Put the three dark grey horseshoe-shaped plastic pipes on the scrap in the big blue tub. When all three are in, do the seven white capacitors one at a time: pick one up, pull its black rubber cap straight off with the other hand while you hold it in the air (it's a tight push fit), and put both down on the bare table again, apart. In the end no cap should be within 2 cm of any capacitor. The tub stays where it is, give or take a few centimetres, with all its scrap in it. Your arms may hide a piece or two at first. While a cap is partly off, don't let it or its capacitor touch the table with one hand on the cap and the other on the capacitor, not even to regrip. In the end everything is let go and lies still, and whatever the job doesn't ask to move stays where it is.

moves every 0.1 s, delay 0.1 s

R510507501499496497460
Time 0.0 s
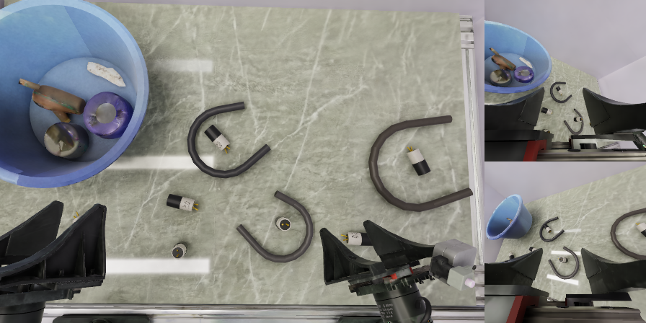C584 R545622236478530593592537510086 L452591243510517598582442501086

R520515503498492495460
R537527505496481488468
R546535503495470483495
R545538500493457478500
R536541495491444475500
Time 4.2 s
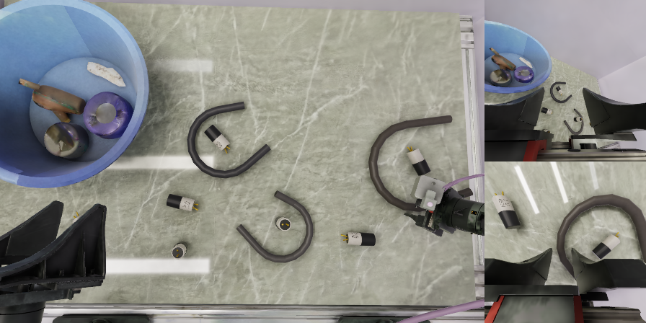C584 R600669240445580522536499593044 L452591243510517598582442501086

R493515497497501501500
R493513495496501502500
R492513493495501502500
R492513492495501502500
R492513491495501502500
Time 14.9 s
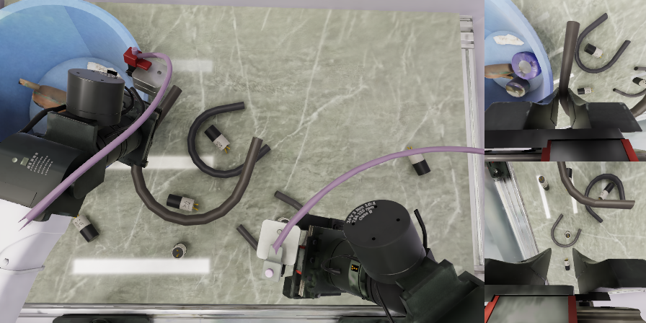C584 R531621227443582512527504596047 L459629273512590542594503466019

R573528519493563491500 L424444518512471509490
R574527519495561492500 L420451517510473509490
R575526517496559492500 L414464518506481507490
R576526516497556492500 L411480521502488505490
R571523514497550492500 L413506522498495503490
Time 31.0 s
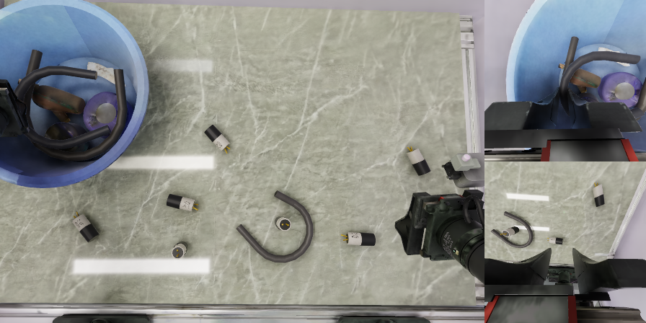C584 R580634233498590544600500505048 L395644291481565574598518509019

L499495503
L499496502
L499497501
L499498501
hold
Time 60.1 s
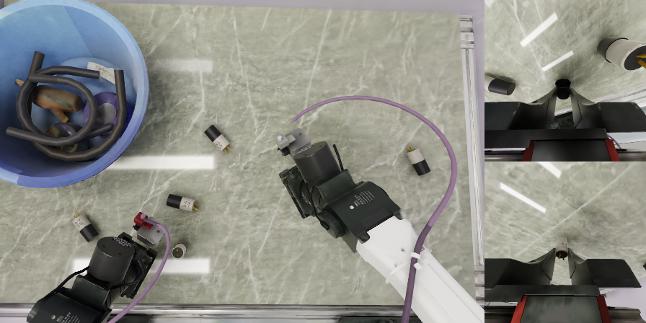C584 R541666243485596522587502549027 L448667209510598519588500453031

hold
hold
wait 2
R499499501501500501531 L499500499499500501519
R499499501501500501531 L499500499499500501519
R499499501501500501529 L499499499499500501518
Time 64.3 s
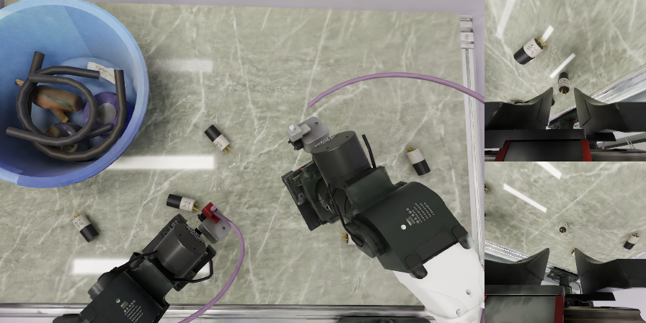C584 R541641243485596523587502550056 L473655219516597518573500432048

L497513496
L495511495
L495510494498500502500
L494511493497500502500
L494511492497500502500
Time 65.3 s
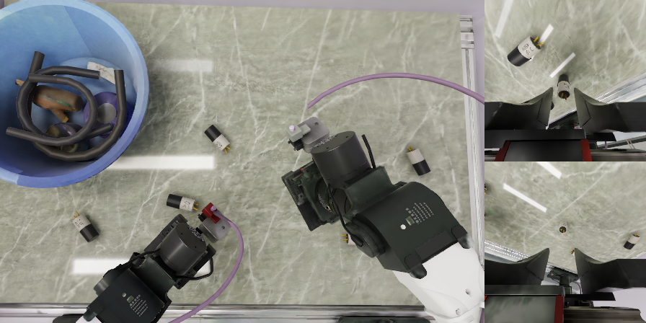C584 R541641243485596522587502550056 L473659218515597517573501432048

hold
L499500500500500500460
L499499500500500500460
L499500500500500500464
L499499500500500500475
L500500500500500500475
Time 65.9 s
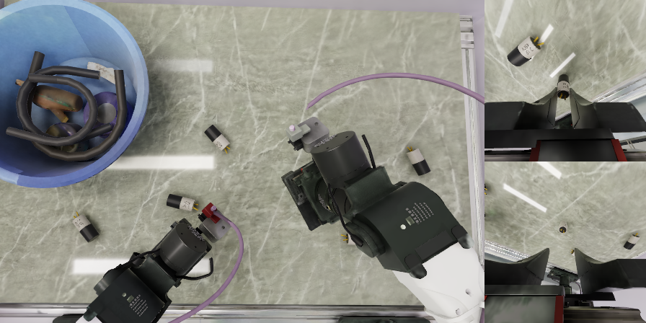C584 R541641243485596523587502550056 L473659218515597517573501432026

L500499500500500500475
R493497493502497504500 L499487499
R487494486505495508500 L499475499499500500490
R477486473511490517500 L509459504489497492490
R466471464517486527500 L520445510480494484490
R455461460524482537500 L537445519471490476490
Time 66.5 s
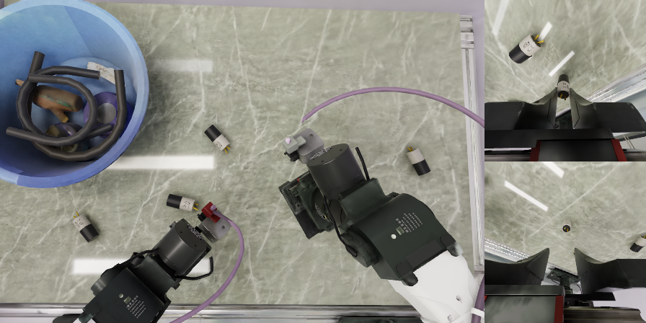C584 R540645237480595522585505553056 L474654219517598514574496433026

R448459462527479543500 L546455516463490472490
R442472472527479543500 L553466509458492471490
R438482482525479541500 L557466507457491469490
R439492501519485531500 L556462507462491470490
R442495515514491523500 L553459507467490472490
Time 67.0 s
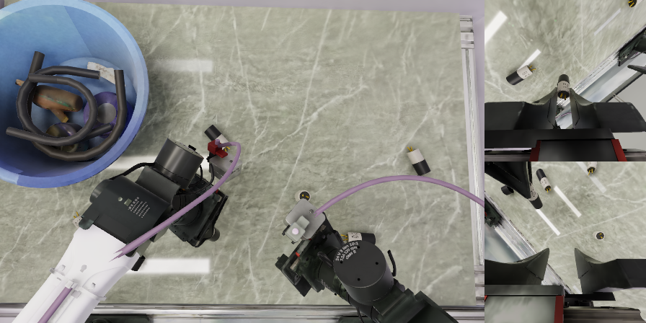C584 R525643222439572534565519574056 L490642233544588483575453454026

R450492523511496516500 L544460503474492477490
R458494522508498512500 L537461503478493481490
R472492514506498509500 L524468499484496487490
R482488510506499508500 L515475496488497491490
R488484507506499507500 L508481493491498494490
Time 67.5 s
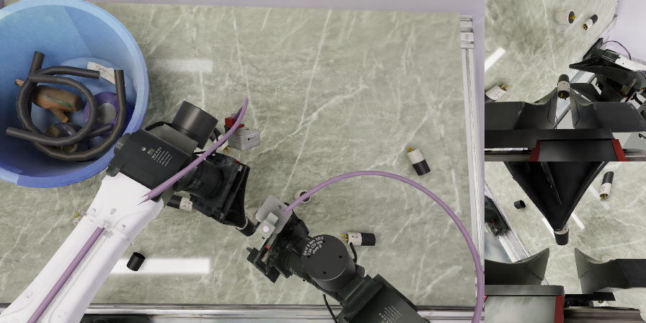C584 R512647227430562535559522578056 L503635238562572469567430474026

R490484505505499506500 L505484493493499495490
R492487503504499505500 L505485494494500495490
R493488502503499504500 L504486494495500496490
R494489502503499504500 L504487496496500496490
R495490501502499503500 L503491498497500497490
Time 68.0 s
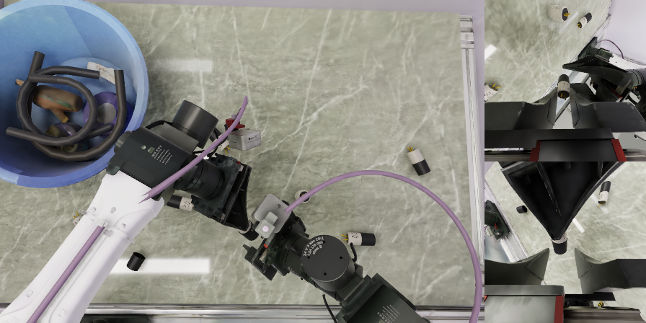C584 R510646228428559537558521579056 L504633236565568466565427478026

R497492501 L501495499
R498493500
R498494500
R499494500 L499503501
R499495500 L499502502
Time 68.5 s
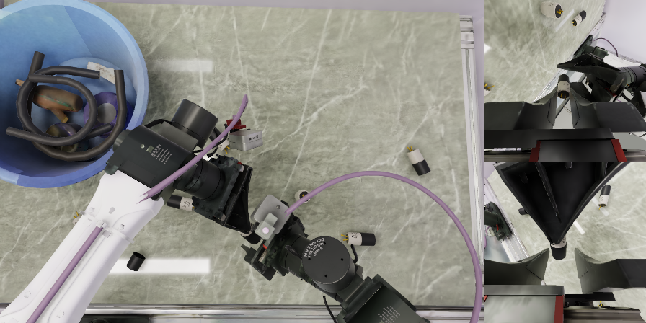C584 R509645228427557537557521579056 L504631236566566464563425480026

R499497501 L499501502
R499498501 L500501501
R499498501
R499498501
hold
hold
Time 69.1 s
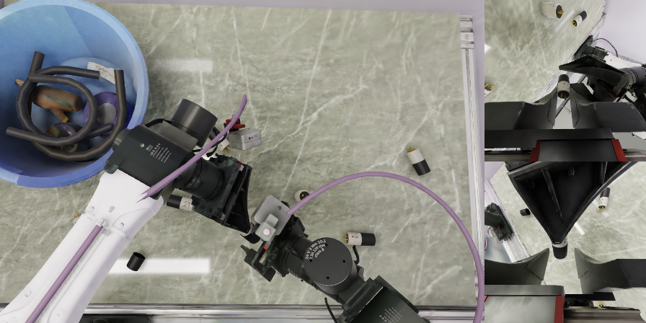C584 R509643229426556537557521580056 L504631236566566464563425481026

hold
R501502499
R501502500
R501502500
R501502500
R500503499499501500460
R500504498499502500460
R500504498499502500460
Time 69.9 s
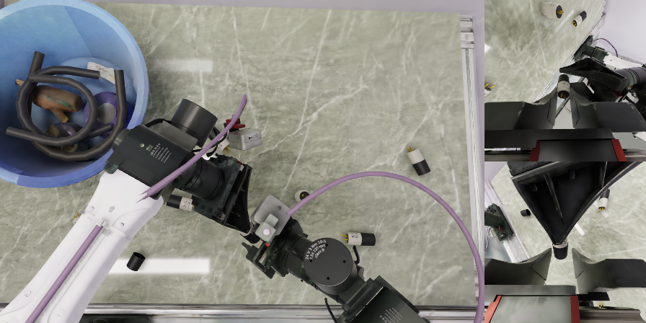C584 R509643229426556537557522580038 L504631236566566464563425481026

R501503499499502499470
R501503499499501499470
R501503499500501499470
R501503499 L499500501
R501503499 L498499502
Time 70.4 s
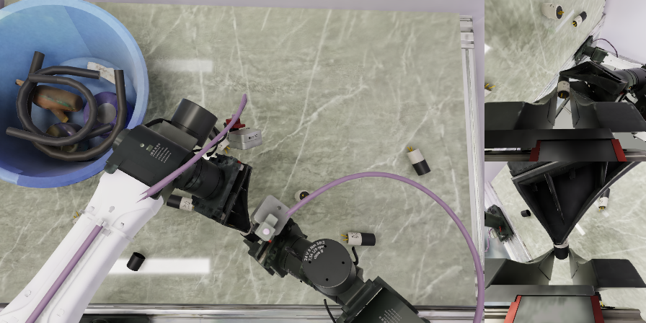C584 R509643228426556538558522579031 L504631236566566464563425481026

R501503499 L496497504
R501503499 L495495505
R501503499 L493493507
R501504498 L491491508
R502505497 L489490510
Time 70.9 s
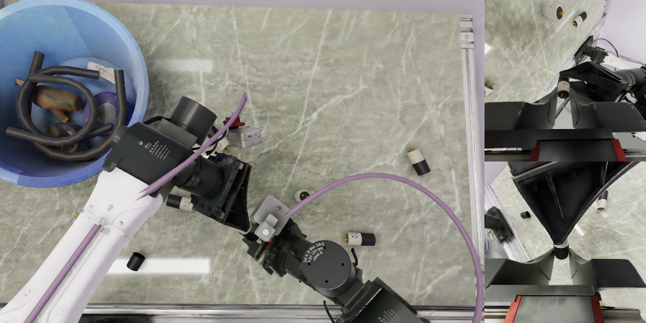C584 R508642229426555540558521579031 L504630237566566464564426480026

R503507495497499498490 L488488511
R505509494497499497490 L486487513
R506511493496499497490 L484486514
R507512492495499496490 L482484516
R507514491495499495490 L480483518
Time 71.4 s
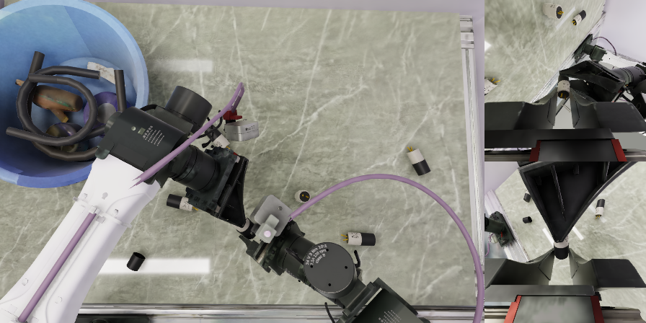C584 R507641231425552541558521579031 L501627239565566462564426480026

R516517490494501493490 L478483517505500502490
R517508497498504495490 L478486508506504507490
R529501516496509489490 L475495489515509518490
R542497534494513482490 L471503475525512527490
R547494559492517476490 L466515457534515534490
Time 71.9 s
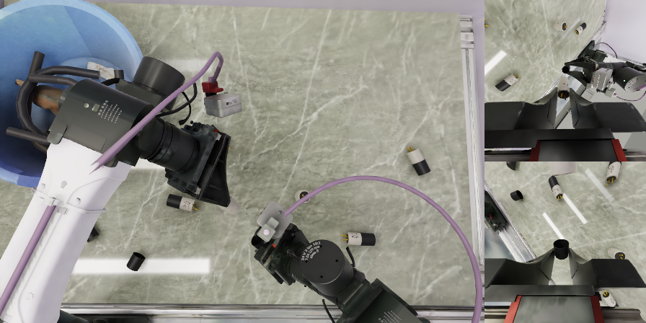C584 R517651222435570531562524574031 L494622247562573472568432471026

R546493577492517472490 L465515448542517536490
R541503583491515470490 L465522450546517534490
R539512583490513469490 L465533460546515532490
R532521581491511473490 L468550472535508524490
R527526579494509476490 L473559480525502516490
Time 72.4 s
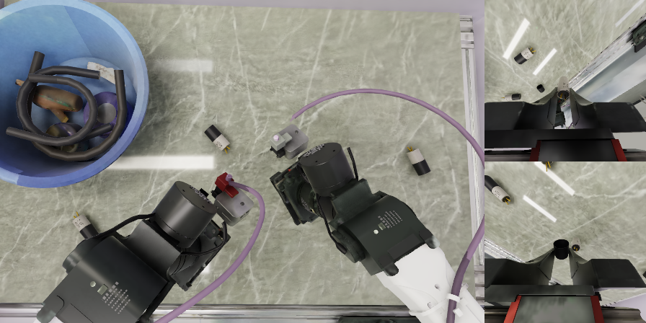C584 R531652247468592525582514555031 L483630220525597499572481434026

R519531569498505484490 L482560494516497508490
R514533559502502490490 L491555501512496502490
R509529543505500495490 L501543508510497499490
R505524535508499497490 L506534510509498497490
R503517531510499499490 L507523511508499497490
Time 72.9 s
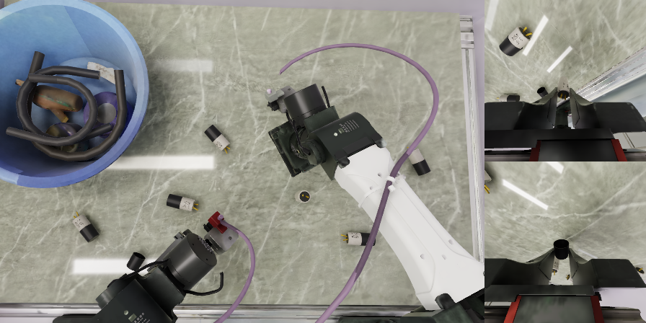C584 R537666262486598514587506549031 L475652212513599510573497431026

R501514530511499500490 L506520509507499498490
R501514528510500500490 L504517506505500499490
R502515525509500500490 L502516504504500501490
R503512524509500500490 L500512503503500501490
R503508523509500500490 L499508502
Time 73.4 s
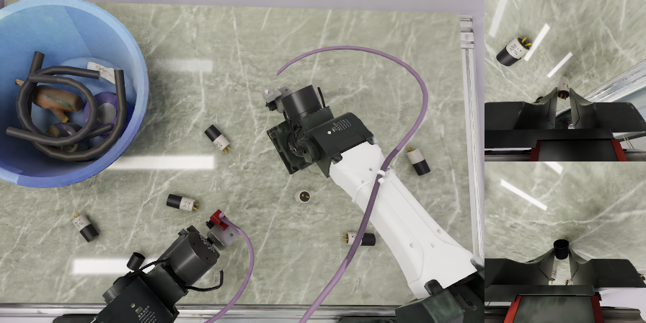C584 R537670264486598515587505550031 L477657214517597515573497432026

R503505524509500500490 L498506501
R503503524509500500490 L498505500
R503502524509500500490 L497505500
R503502521507500500490 L497505499
R502502517506501500490 L497505499
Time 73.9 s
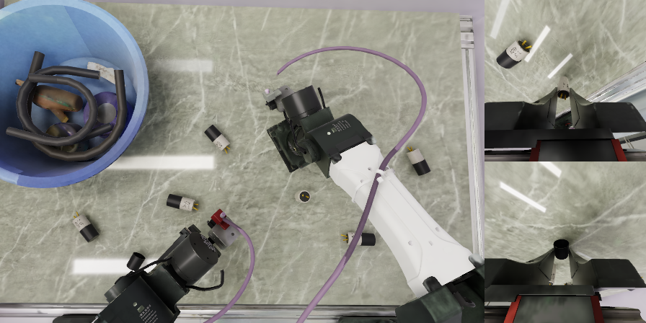C584 R537672266486597518587503550031 L477658215518597516573498432026

R500501511504500500490 L498503500
R498498507 L499502501
R497497506
R497498505
R497498505
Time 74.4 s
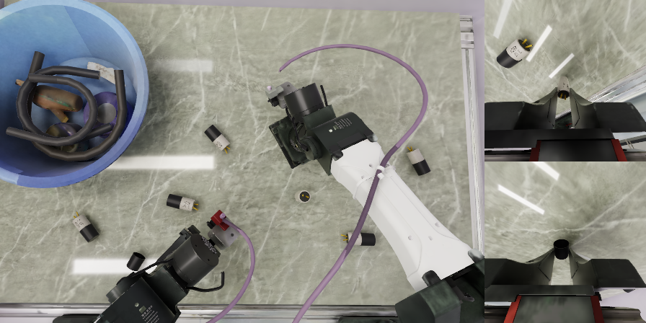C584 R538673269486597521587502550031 L477659215516597517573500432026

R498498503
R499498499
R499498497
R499498497
R499499497
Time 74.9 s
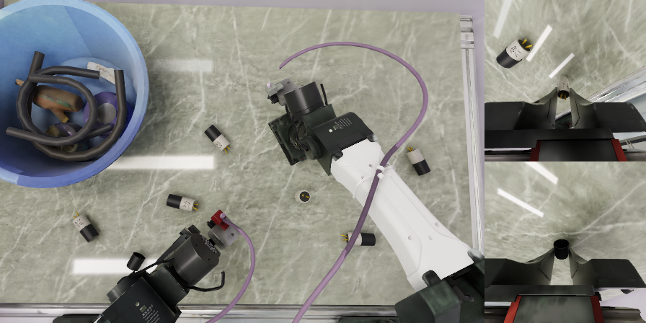C584 R538673271486596524587500550031 L477659215516597517573500432026

R500499496
R500500495
R500500495
R500500497
hold
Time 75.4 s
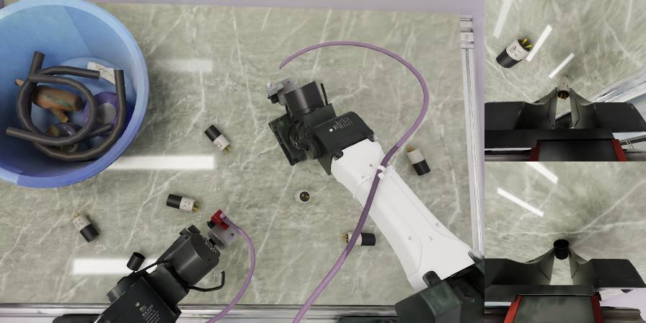C584 R538672270486596523587500550031 L477659215516597517573500432026

hold
hold
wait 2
R499500500500500500526 L500500499499500500523
R499500500500501500526 L500499499499500500523
R499499501500500500525 L500499500500500500522
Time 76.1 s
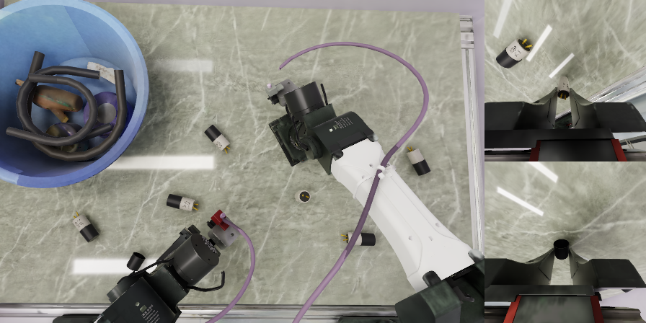C584 R538672270487597522587500550043 L477659215516597517573500432036

R500500500
R501489499 L498487499
R502478497 L498474498
R502460497 L497461502499509503500
R501446498 L498450508500519504500
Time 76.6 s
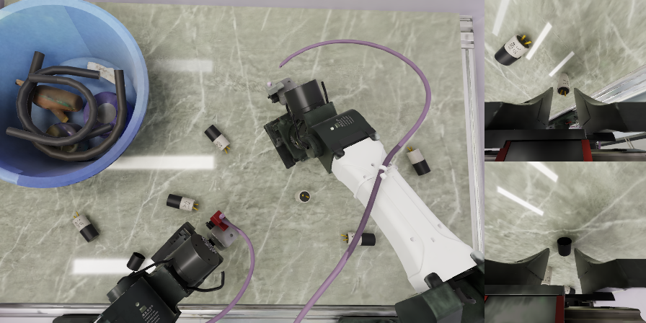C584 R538670270487597522587500550056 L476658214514598515573500432048

R501443497 L498463522499535508500
R502445494 L493485529496548513500
R504462491 L489508536493555517500
R505475490 L489517540493559517500
R505484491 L493513541495556513500
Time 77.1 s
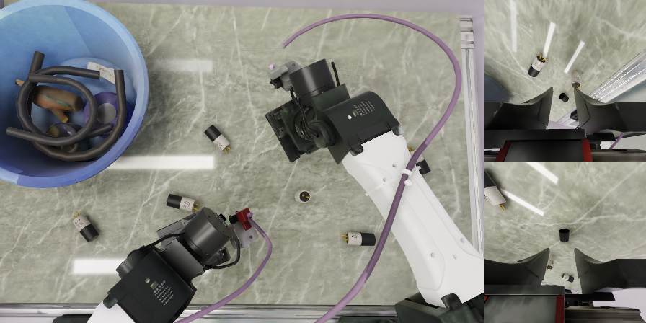C584 R537656272487597522587500550056 L477650225508599508540505408048

R503486494 L497508541496552510500
R501486497 L498504536497542507500
R501486498 L496503532498534506500
R500487500503501501500 L494499521498523505500
R500492500 L494496512499515503500
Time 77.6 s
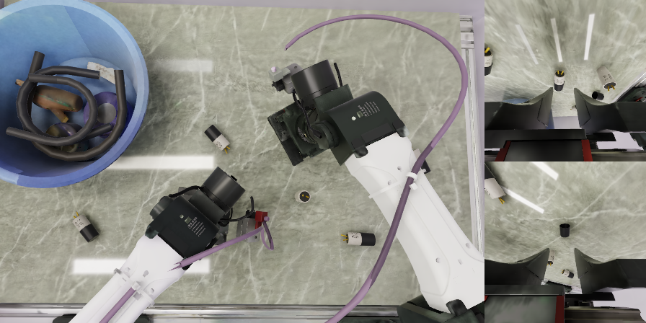C584 R538653270487597521587501550056 L478656239500600502490502401048

L495494505499509502500
R501505500 L495494502499505502500
R501506500 L495494502499503501500
R500506500 L495494502
R500506499 L497494502
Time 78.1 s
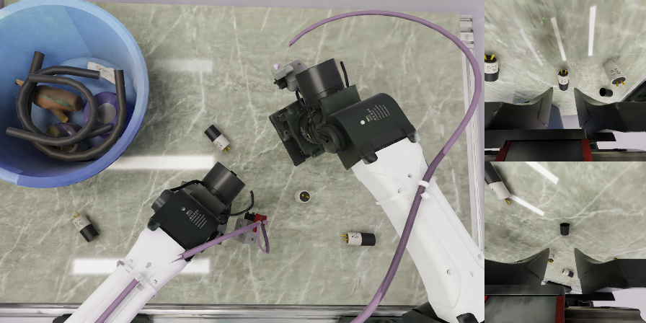C584 R538650270486596523587500550056 L477656241498600502480501402048

R500506499 L498496501
R500506500 L499497500
R500506499
R500506499
R500505500
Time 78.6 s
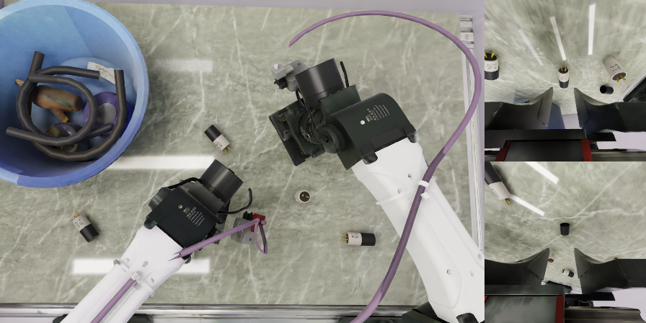C584 R538651270486596523587500549056 L477655242498600501479500402048

R500504501
R500503502
R499503501
R499503501
R499503501
R500502501
hold
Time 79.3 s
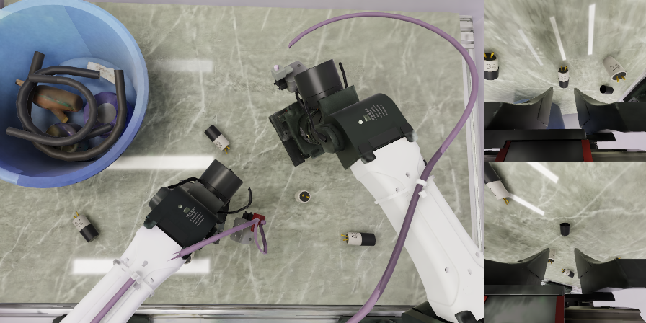C584 R538652270487597522587501549056 L476655242498600501479500402048

hold
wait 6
L501507499
L501514499
L502522499
L502530498
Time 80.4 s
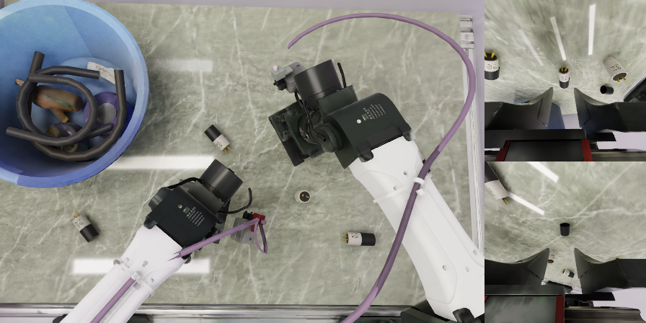C584 R538652270487597522587501549056 L477656242498600501479501402048

L502534498
L502536499
L502532499
L502528499
L502520499
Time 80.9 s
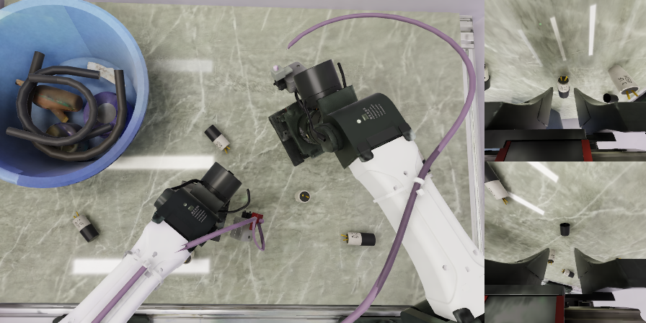C584 R538652270487597522587501549056 L477663242498600501479501402048

L501516498
L500514497
L500513496
L499513495
L499513495498501502500
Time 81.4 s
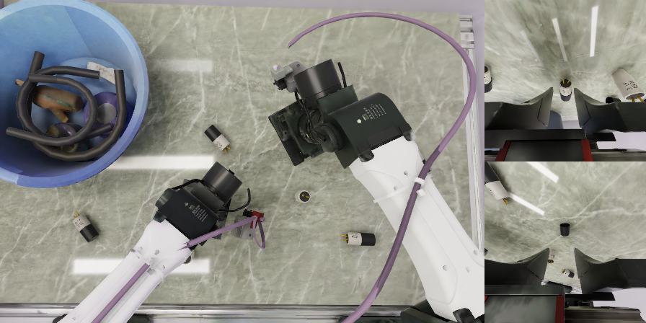C584 R538652270487597522587501549056 L477665243499600503479503402048

L498512496
L499507497
L501502500
L501500500
hold
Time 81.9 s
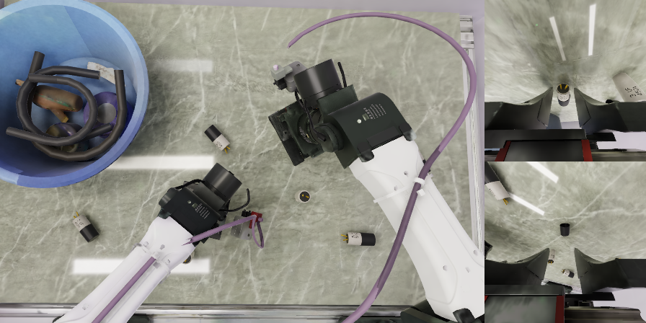C584 R538652270487597522587501549056 L476668242497600501479500402048

hold
hold
hold
L501499499500500500460
L501499499500500500460
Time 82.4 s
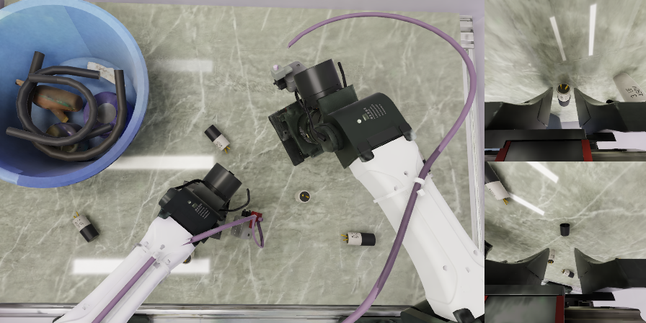C584 R538652270487597522587501549056 L476668242497600501479501402042

L501499499500500500464
L500499500500500500475
L500499500500500500475
L500499500500500500475
L493488502
L486477503500499500490
L486468503495483500490
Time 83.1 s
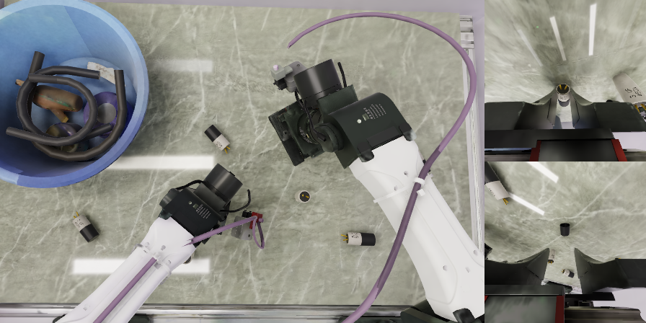C584 R538652270487597522587501549056 L477668241497600501479500402026

L488460504491468500490
L499458504487452500490
L507466496482443501490
L511478484476439502490
L514481476473436502490
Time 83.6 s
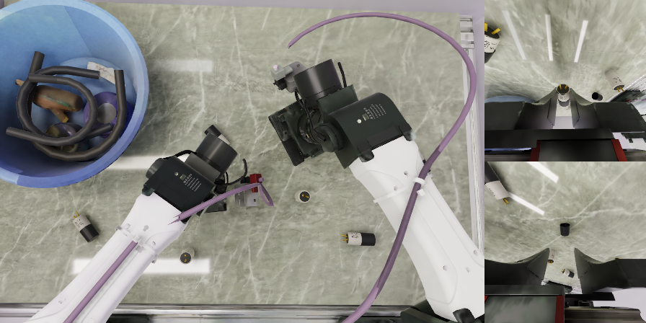C584 R538652270487597522587501549056 L477656247500600494519494402026

L518478476473434502490
L523474479475433501490
L527474481475433501490
L530474482475432500490
L534474485475432500490
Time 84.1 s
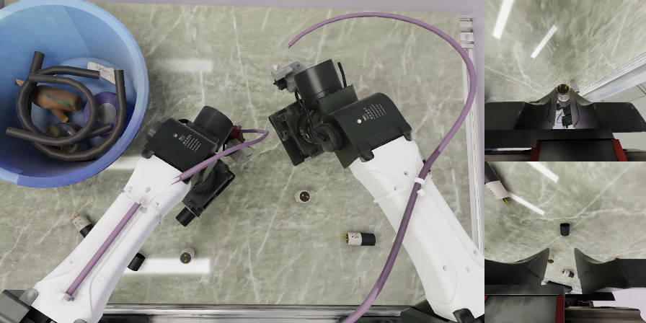C584 R538652270487597522587501549056 L484651242511596473579475444026

L537474488475432500490
L539472490476433499490
L539470492478434498490
R496495490502500502500 L538465496482439497490
R492491479503500504500 L538461501486444496490
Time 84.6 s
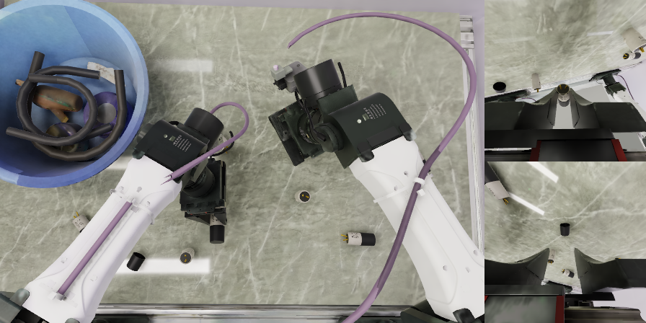C584 R538652270487597522587501549056 L494647236529589464595477521026

R487481463511502512500 L535463504489453496490
R480468452519503520500 L532469504491461496490
R474457447528505529500 L525476503493474496490
R467450453534506535500 L518482503496484495490
R462454455535506538500 L511485504498491495490
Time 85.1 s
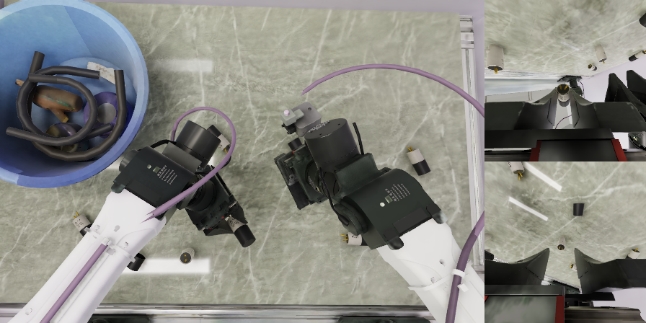C584 R537646250477591535588504548056 L503640235543586473574484566026

R461460455533506538500 L507487503500495495490
R461467453530506535500 L505487501501498495490
R462468453527508532500 L505487500501499494490
R461475461519508524500 L504488500501500495490
R462482470512509516500 L502490500501500496490
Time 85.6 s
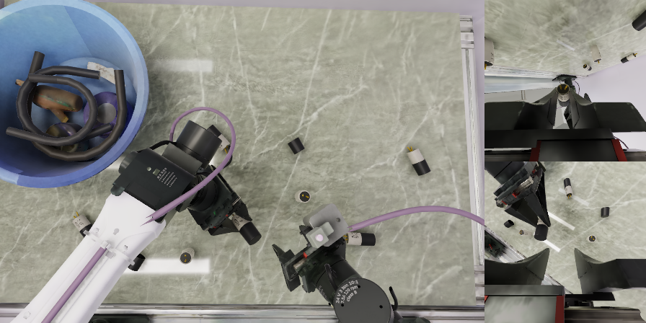C584 R523635226448558562583518553056 L504638236546585474569484570026

R467499500506510510500 L501495501
R473515522503511505500 L500498501
R478518534502509504500
R480515534502507505500 L499501502
R485503524503504506500 L499501502
